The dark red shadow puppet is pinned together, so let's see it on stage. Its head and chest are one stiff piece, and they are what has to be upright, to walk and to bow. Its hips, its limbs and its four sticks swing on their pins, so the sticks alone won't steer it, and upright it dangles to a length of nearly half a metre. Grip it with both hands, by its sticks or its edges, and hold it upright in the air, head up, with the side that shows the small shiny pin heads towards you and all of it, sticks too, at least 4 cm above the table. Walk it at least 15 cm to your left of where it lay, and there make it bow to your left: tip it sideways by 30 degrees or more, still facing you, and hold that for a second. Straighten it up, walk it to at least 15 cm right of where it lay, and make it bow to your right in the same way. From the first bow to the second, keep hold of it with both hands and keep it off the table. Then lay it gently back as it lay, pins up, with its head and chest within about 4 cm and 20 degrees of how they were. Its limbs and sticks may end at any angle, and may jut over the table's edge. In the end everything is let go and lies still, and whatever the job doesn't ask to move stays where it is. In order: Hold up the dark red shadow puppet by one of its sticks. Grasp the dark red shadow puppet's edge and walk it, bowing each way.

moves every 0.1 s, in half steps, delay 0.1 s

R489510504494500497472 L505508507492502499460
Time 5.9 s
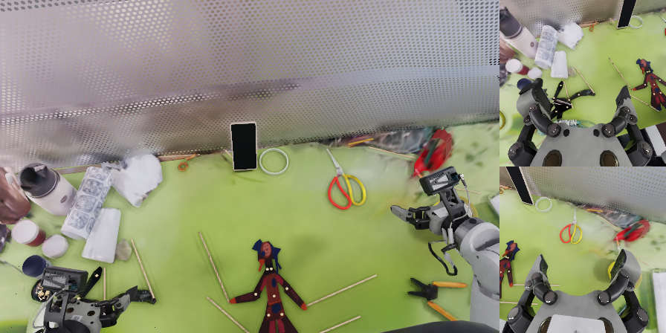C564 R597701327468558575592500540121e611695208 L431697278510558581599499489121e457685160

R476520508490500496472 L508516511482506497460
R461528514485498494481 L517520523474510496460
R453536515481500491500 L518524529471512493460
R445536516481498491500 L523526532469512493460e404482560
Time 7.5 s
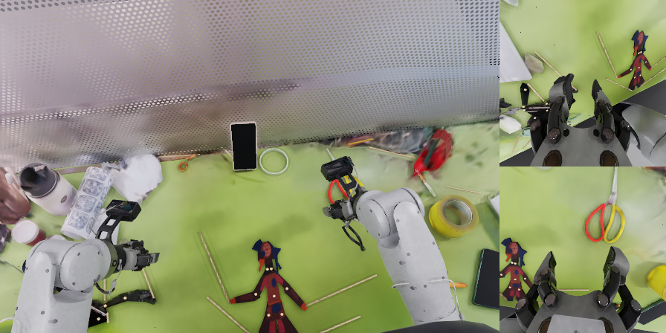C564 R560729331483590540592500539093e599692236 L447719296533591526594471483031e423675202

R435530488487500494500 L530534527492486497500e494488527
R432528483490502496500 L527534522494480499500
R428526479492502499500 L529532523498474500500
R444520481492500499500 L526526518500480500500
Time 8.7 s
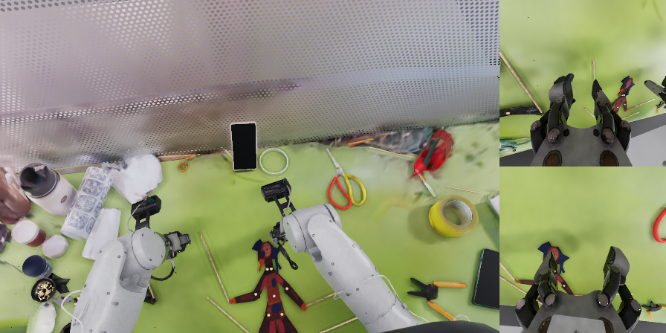C564 R529741319489595529593500536093e584691240 L462734307521592535591469529031e431679209

R449510462e487502492 L527522508498486500500e519510507
R458506469e492500499 L521516507500490500500
R471502477 L515512508500492500500
R478500482 L512512502
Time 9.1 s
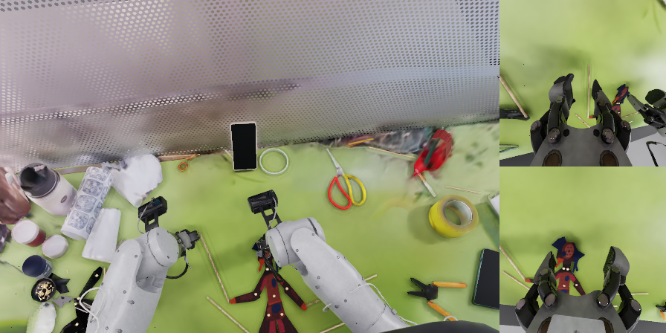C564 R521743312489595529594500535093e581691238 L466738310517591537587469538031e435681210

R480500483 L510510504
R482502485 L507506505502498500500
R486500488 L504504503
R487500490 L504506499
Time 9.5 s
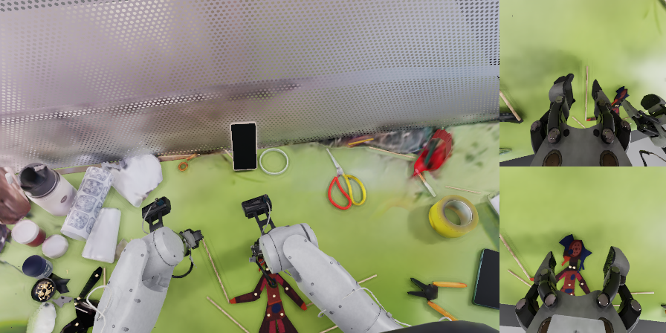C564 R517743309489595529593500536093e580692237 L468739311516591537586469540031e437682211

R489502490 L504504501500498500500e518510499
R489502490 L506506501e520510499
R490502488e503498507 L508506501
R491500493e507498509 L502504500
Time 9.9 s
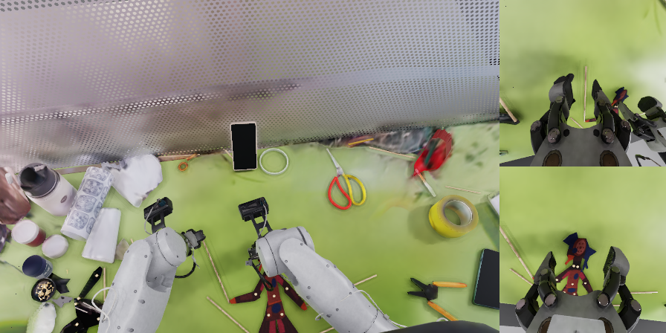C564 R515744307489595529593500535093e579692236 L469740311516591537586468541031e439684211

hold
R501498504
hold
hold
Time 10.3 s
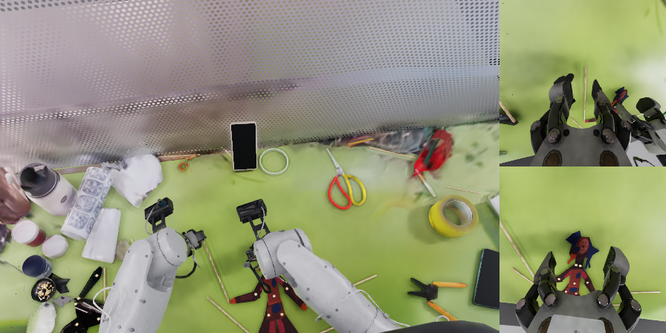C564 R514744307489595529593500536093e580692237 L470740311516591537586468541031e440684211

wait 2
R502504500 L502504502
R502508500 L506508503
R502512500 L508510501
R502514498 L508510501
R500514498 L508510501
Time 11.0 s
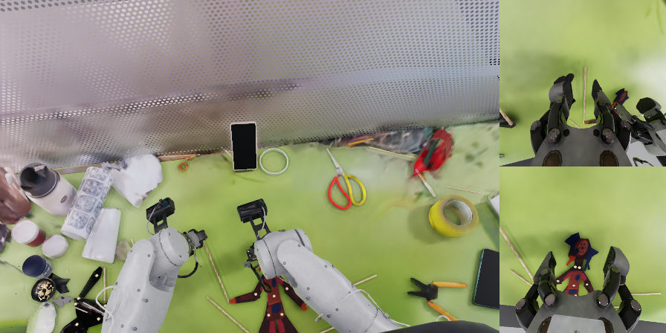C564 R515745307489595529593500535093e580692237 L470742311516591537586468541031e441684211

R500514498 L508510501
R501514496 L508510501
R501512496e509498507 L508510501e518508501
R501512496e509498509 L508510501e518508501
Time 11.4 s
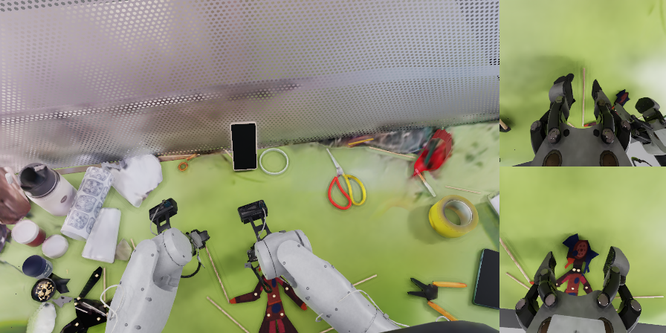C564 R515747307489595529594500535093e580692237 L472744312516591538586469541031e442685211

R504512503500502498500 L510510500
R502512502 L508512499
R500510500 L508510499500502500500
R498508500 L504510499
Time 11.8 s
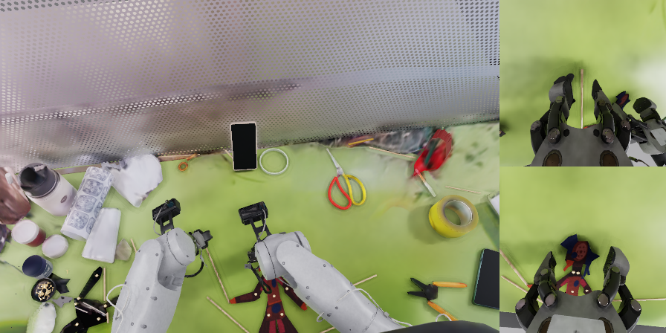C564 R515750307490595529594499535093e581691238 L473746312516591538586468541031e444686212

R498510498 L502510498
R498510498 L502510498
R499510496e509498507 L502510498
R498510498e509498509 L501512496
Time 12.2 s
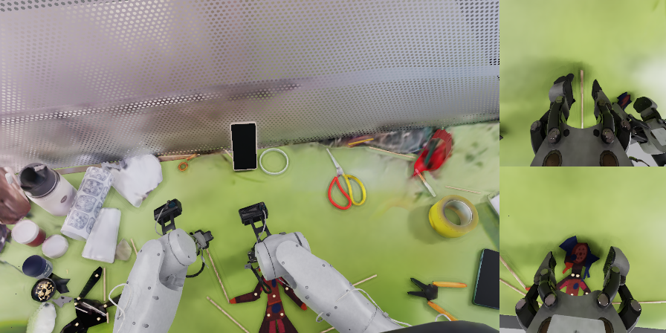C564 R515751307489595529594500534093e581691238 L473747312516591538586468540031e445686212

R504508503 L503512496
R504512501 L503512496
R500500500 L500500500
R500500500500500500500 L500500500
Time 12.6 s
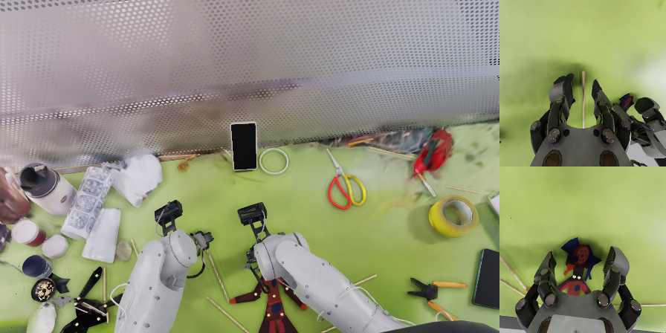C564 R514752308489595530594500535093e581691239 L473749312516591538586469540031e446686212

R500500500
hold
hold
hold
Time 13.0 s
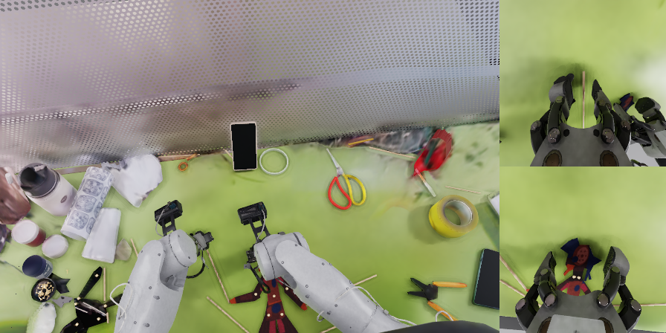C564 R514752308489595530594500535093e581691239 L473749312516591537586469540031e446686212

R503498494 L502498498500500500486
R506494489496498499500 L503496496500500500486
R505496493 L502498498500500500483
L501502496498500500489
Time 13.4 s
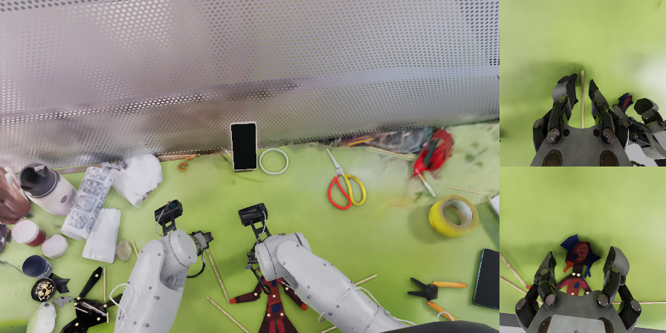C564 R515751307489595528594500535093e582691239 L474748312516591538586468540017e446686212

L500502498498500500486
L500502498500500500492
hold
hold
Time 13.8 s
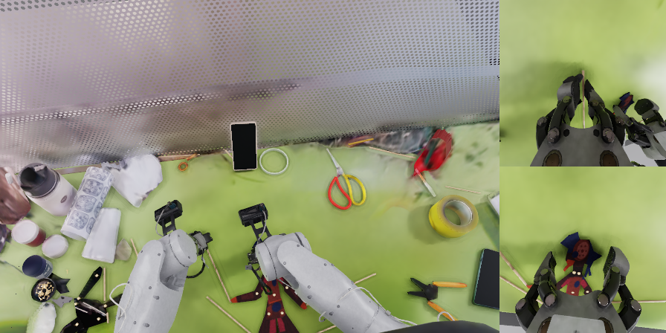C564 R515751307489595528594500535093e582691239 L474749312516591537586468540003e445686212

hold
L500492500
L500486500
Re510496512 L500484500
Re510494514 L500486502
